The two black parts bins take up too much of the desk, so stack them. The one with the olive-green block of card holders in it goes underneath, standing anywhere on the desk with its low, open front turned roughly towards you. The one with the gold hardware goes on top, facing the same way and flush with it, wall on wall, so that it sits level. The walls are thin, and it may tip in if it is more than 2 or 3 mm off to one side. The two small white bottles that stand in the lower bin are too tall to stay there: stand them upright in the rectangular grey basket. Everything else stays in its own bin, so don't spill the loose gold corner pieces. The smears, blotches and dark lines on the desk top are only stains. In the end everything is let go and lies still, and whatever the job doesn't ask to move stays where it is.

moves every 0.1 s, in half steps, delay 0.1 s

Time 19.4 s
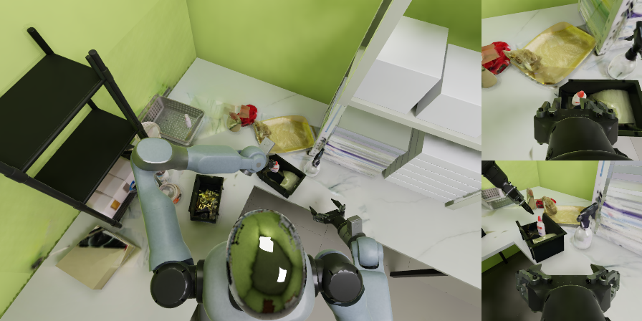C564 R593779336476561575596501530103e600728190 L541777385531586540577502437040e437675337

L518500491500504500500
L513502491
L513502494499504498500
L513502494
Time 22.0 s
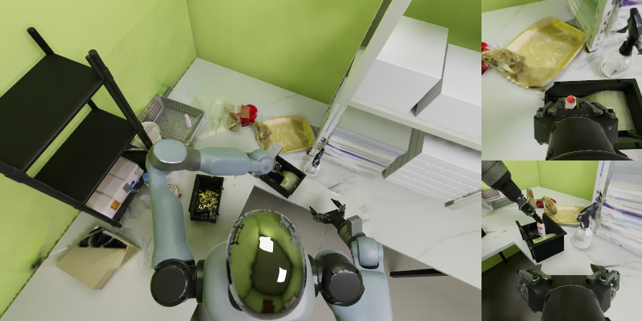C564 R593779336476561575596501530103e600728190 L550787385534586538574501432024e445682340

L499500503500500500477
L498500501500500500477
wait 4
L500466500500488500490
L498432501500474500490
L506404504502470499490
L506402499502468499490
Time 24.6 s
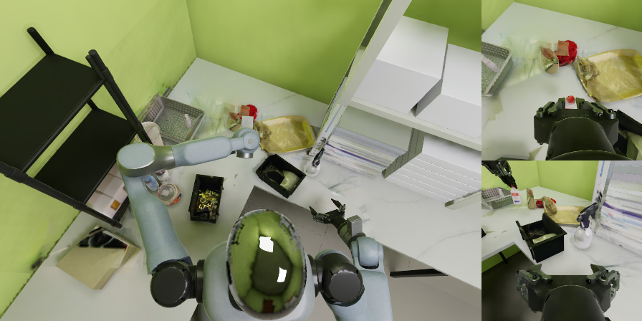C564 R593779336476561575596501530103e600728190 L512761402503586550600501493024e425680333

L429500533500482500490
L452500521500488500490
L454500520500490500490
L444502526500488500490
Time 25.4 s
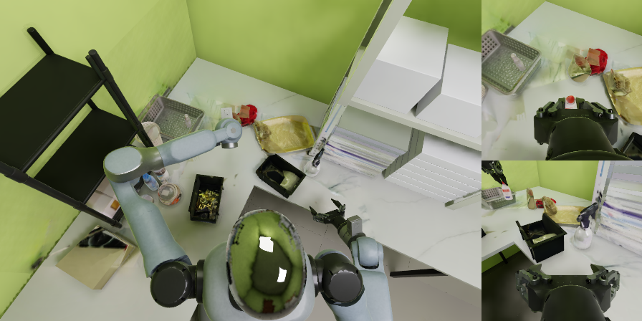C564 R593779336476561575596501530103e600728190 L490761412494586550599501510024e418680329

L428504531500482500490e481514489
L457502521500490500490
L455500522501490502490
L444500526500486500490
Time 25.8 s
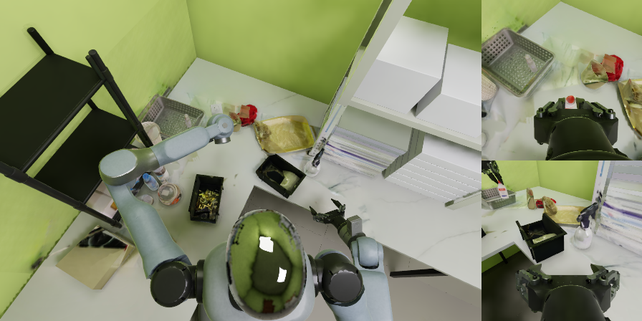C564 R593779336476561575596501530103e600728190 L480762417489586549598501519024e415682327

L428502531500484500490
L452502521500490500490
L454502520500490500490
L444502526500486500490
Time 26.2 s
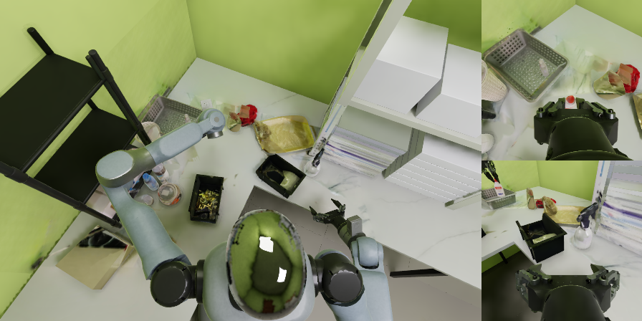C564 R593779336476561575596501530103e600728190 L469762422485586549596501527024e413682326

L428504531500482500490
L452504521500490500490
L454502520500490500490
L444502526500486500490e497516499
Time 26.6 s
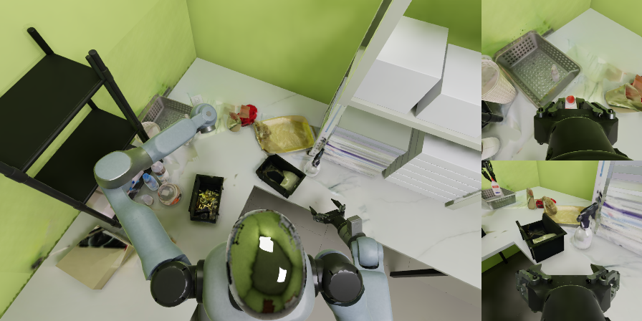C564 R593779336476561575596501530103e600728190 L458762427481586547593501536024e411683325

L430502530500484500490e497518499
L450502520500488500490
L452504521500488500490
L445512525500486500490
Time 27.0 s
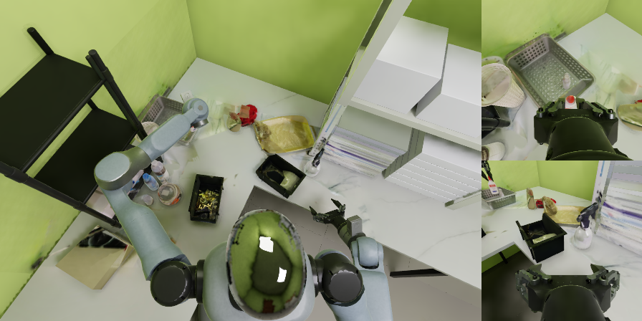C564 R593779336476561575596501530103e600728190 L446763432476586545589501545024e411685325

L432516529500484500490
L454510520500490500490
L469528513500492500490
L473552513500494500490
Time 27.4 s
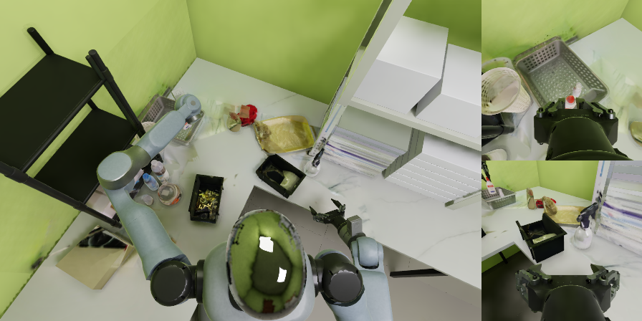C564 R593779336476561575596501530103e600728190 L436766436473586543586500552024e412688326

L466564512498492501490
L473540509498494501490
L489530505e505522502
L497532504e505522502
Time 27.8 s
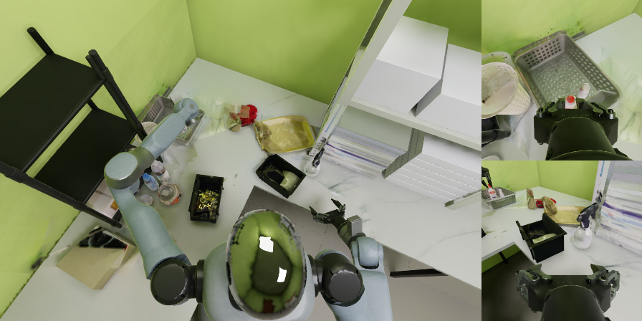C564 R593779336476561575596501530103e600728190 L432775438471586542584501555024e414692327

L504540498
L500528500
L498522501
L498518501
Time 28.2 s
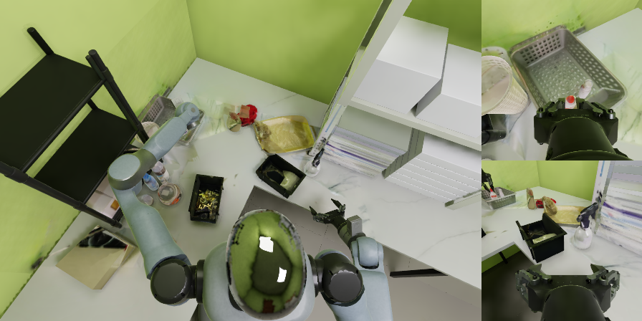C564 R593779336476561575596501530103e600728190 L432782438472587541584501555024e415695327

L499514503
L499512503
L498512501
L498512501
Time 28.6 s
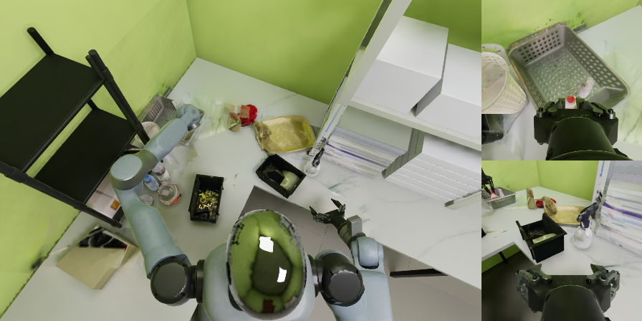C564 R593779336476561575596501530103e600728190 L432785438472587541584501555024e416696328

L498512501e504492504
L501506502e504490504
hold
hold
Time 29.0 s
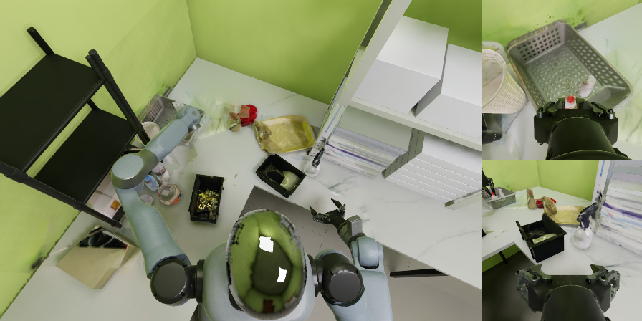C564 R593779336476561575596501530103e600728190 L432787438472587541584501555024e416696328

hold
L500498500500500500518
L500498500500500500518
L501498502500500500515
L501498502
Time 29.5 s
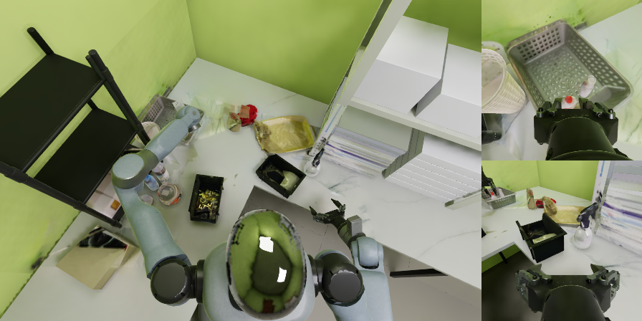C564 R593779336476561575596501530103e600728190 L432787438472587541584501555040e416695328

hold
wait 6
L511458481
L524416463
L548422463504514500500
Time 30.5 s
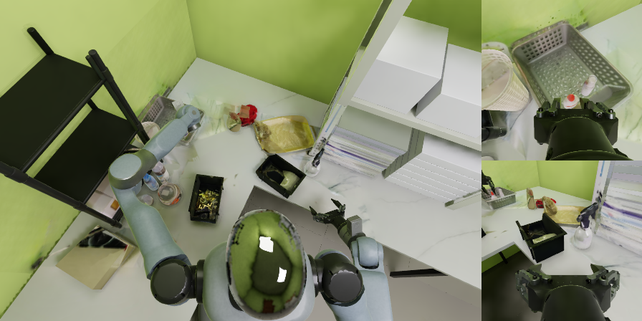C564 R593779336476561575596501530103e600728190 L432779434470587540583502556040e413693326

L565458459504526500500
L553488458503524501500
L553492463503526501500
L560498459504532503500
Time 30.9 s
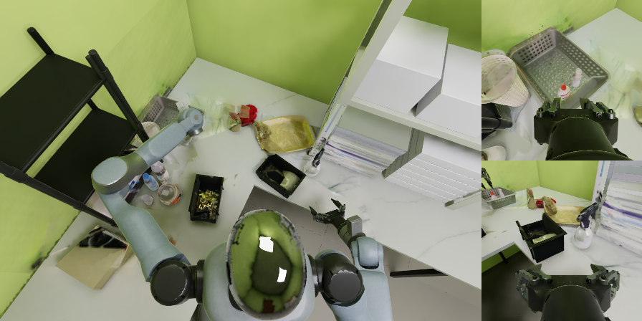C564 R593779336476561575596501530103e600728190 L443773427477585547591501541040e406688321

L548502467503526501500
L552504465502526499500
L555500462503532501500
L546502466503524501500
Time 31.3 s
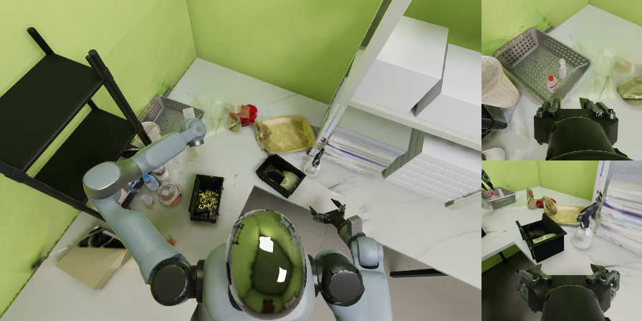C564 R593779336476561575596501530103e600728190 L451773421486584553597501524040e402687318

L546500466503524501500
L557500461503532501500
L542502468502524499500
L544502467502524499500
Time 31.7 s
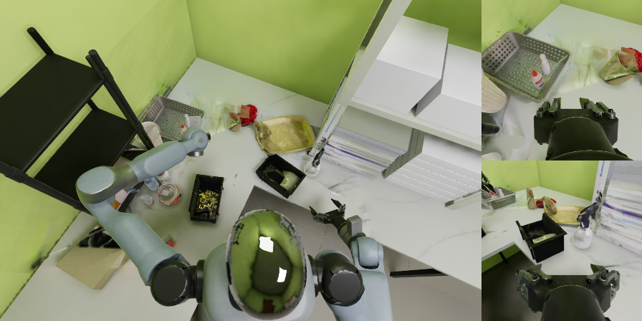C564 R593779336476561575596501530103e600728190 L462773414497583556600502503040e399687314

L553500463503532501500
L543502470502524499500
L540502469502524499500
L550500462502534499500
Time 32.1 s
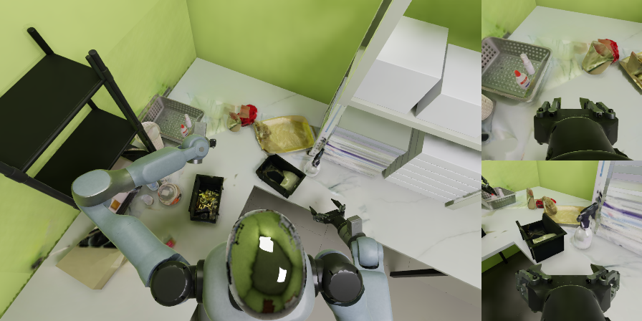C564 R593779336476561575596501530103e600728190 L470773408507581557599502484040e397686312

L539502470500522500500e497480495
L536500473502522499500e499476498
L555498466504534498500
L558504456500538500500
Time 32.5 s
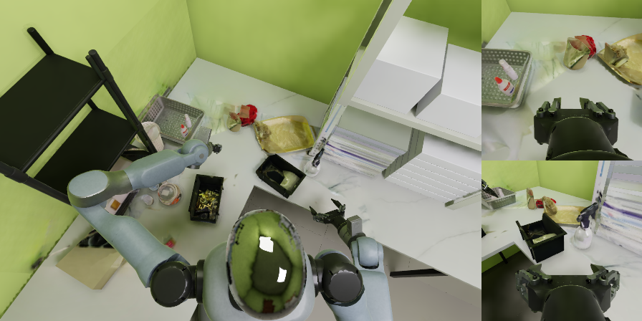C564 R593779336476561575596501530103e600728190 L480773402520581556593502463040e396683310

L558504456500538500500
L556502459502538499500e506470504
L556504459502538499500e511462508
L556500464500538500500
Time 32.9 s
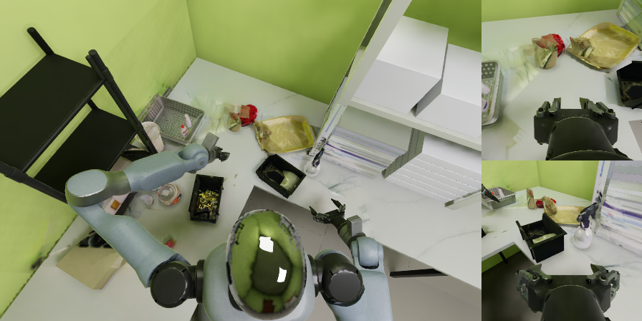C564 R593779336476561575596501530103e600728190 L492774394535580548579502439040e396680311

L553502463500538500500
L548502467500538500500
L548504467500536500500e527466522
L547502473501536502500e536460527
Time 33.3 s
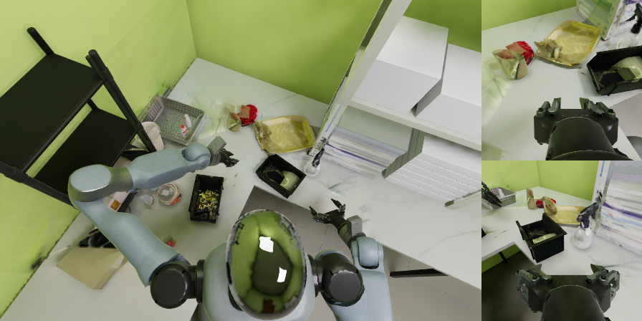C564 R593779336476561575596501530103e600728190 L502775386547580537561501421040e399676313

L545502473501538502500
L544502476500536500500
L544504476501536502500
L545504478501538502500e545478532
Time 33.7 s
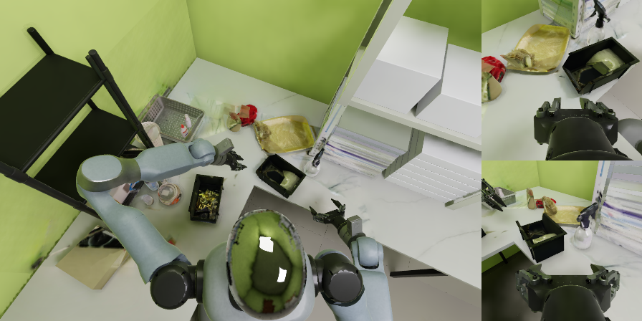C564 R593779336476561575596501530103e600728190 L512776380555581522536502407040e406671319

L542504477501538502500e547480532
L538504481502536504500
L541504480499536503500
L541504480499536503500
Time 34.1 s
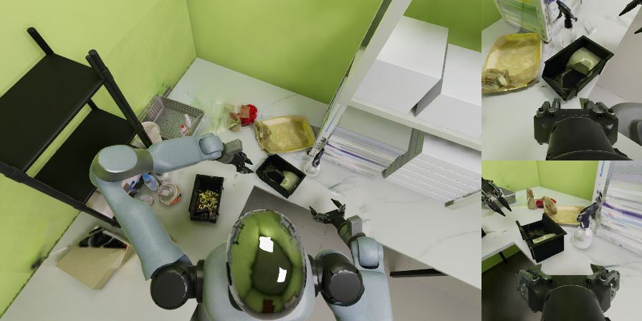C564 R593779336476561575596501530103e600728190 L522776374557582506508502400040e416668326

L539506481501536502500
L540508478501536502500
L540508478499536503500
L543508479501538502500
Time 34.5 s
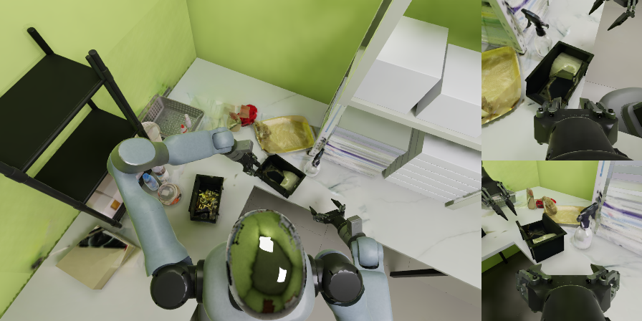C564 R593779336476561575596501530103e600728190 L532777368555583488476501403040e429667332

L544506481501538502500
L524504490501520502500
L521502494503516501500e517524512
L522504487501522502500e522530514
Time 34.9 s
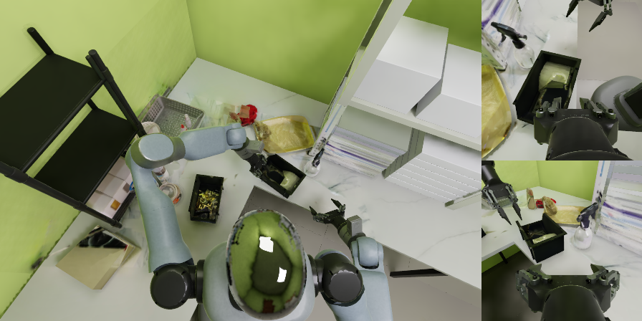C564 R593779336476561575596501530103e600728190 L537778365550584479459502409040e438668336

L533504481497522499500
L517502494500512500500
L510502497502510499500
L512502492500514500500e510522506
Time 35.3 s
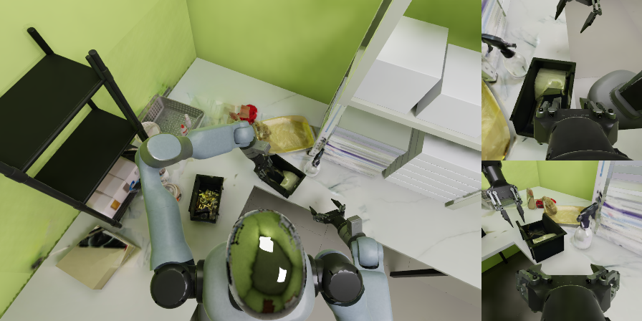C564 R593779336476561575596501530103e600728190 L542778363547584473447502415040e443672338

L515504490500512500500e510528506
L516504492500508500500
L512502492500510500500
L512502492500510500500
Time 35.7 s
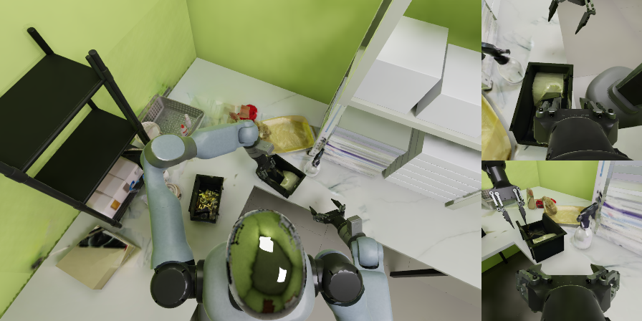C564 R593779336476561575596501530103e600728190 L545779361544584469440502420040e445676339

L511504495500510500500e504526504
L508502494500508500500e497530504
L507500496
L500500500
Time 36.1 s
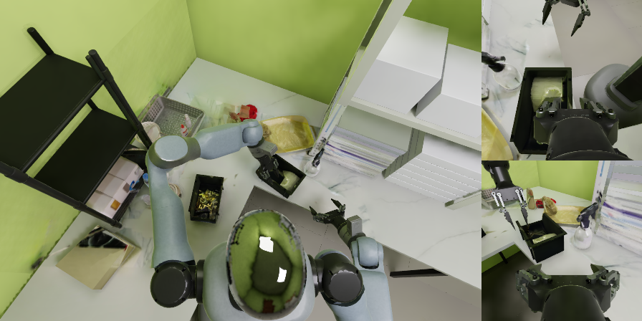C564 R593779336476561575596501530103e600728190 L546779360542585467436502423040e447679340

hold
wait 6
L505516493
L512528488
L513530487
